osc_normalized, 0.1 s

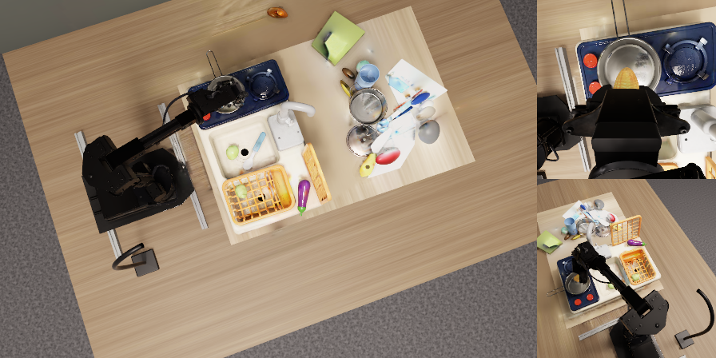R 239 116 200, -1 25 -97, 99 -12 -4, 35. Camera 222 -209 1243, 5 11 -99, 95 -32 1

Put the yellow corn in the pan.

[-0.006, 0.025, -0.013, 0.000, 0.010, 0.009, 0.00]
